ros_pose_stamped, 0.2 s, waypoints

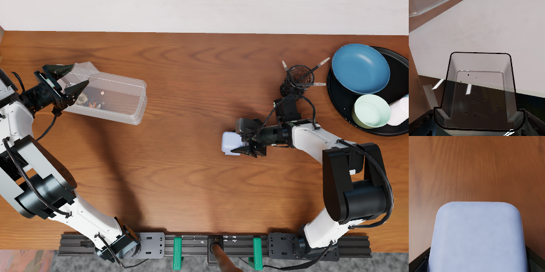R 305 -59 59, 3 82 -57, 100 -5 -2, 57. L 447 395 210, 71 -67 -22, 70 68 20, 56. Camera 32 43 895, 33 0 -94, 1 -100 1
right_pose: {position: {x: 0.3053, y: -0.0592, z: 0.0590}, orientation: {x: -0.646, y: -0.606, z: -0.330, w: 0.326}}
right_gripper: {position: 0.0568}
left_pose: {position: {x: 0.4469, y: 0.3949, z: 0.2097}, orientation: {x: 0.361, y: 0.691, z: -0.171, w: 0.602}}
left_gripper: {position: 0.0557}

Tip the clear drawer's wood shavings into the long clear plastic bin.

right_pose: {position: {x: 0.3052, y: -0.0592, z: 0.0589}, orientation: {x: -0.646, y: -0.606, z: -0.330, w: 0.326}}
right_gripper: {position: 0.0160}
left_pose: {position: {x: 0.4427, y: 0.3837, z: 0.2091}, orientation: {x: 0.364, y: 0.683, z: -0.185, w: 0.606}}
left_gripper: {position: 0.0148}
